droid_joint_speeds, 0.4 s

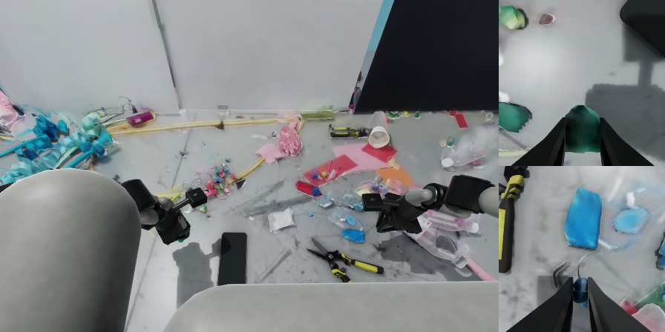R joints -16 74 -40 -107 -2 16 -50, 406 -304 66, 3 25 -97, 99 -13 -1, 12. L joints -5 68 -31 -125 17 52 -28, 399 240 66, 16 -21 -96, -81 -59 0, 26. Torso joints 686. Base. Camera 64 60 676, 69 0 -72, -1 -100 0

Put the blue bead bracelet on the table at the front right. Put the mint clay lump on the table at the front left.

[0.15, 0.48, -0.08, -0.10, 0.26, -0.24, 0.34, 0.93, 0.14, 0.40, -0.07, -0.25, 0.01, -0.28, 0.07, 0.77, 0.000, 0.000, 0.000, 0.000]
